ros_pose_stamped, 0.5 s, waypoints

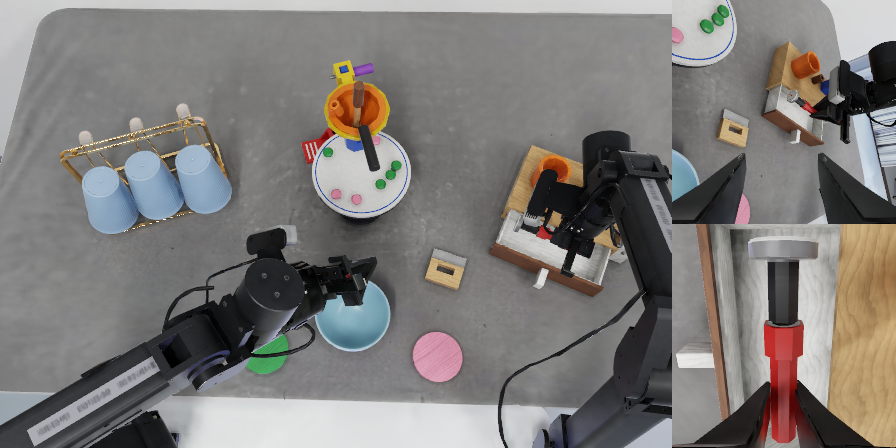R 333 -339 74, 1 0 -100, 91 -41 1, 14. L 228 -2 254, 56 -67 -50, -12 -66 74, 42. Camera -2 2 976, 37 3 -93, 2 -100 -2
right_pose: {position: {x: 0.3331, y: -0.3388, z: 0.0743}, orientation: {x: 0.840, y: 0.542, z: 0.005, w: 0.000}}
right_gripper: {position: 0.0135}
left_pose: {position: {x: 0.2283, y: -0.0019, z: 0.2543}, orientation: {x: 0.863, y: 0.065, z: 0.291, w: 0.408}}
left_gripper: {position: 0.0418}

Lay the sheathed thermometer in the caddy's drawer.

right_pose: {position: {x: 0.3332, y: -0.3374, z: 0.0323}, orientation: {x: 0.840, y: 0.543, z: 0.004, w: -0.003}}
right_gripper: {position: 0.0000}
left_pose: {position: {x: 0.2284, y: -0.0018, z: 0.2543}, orientation: {x: 0.863, y: 0.066, z: 0.291, w: 0.408}}
left_gripper: {position: 0.0424}
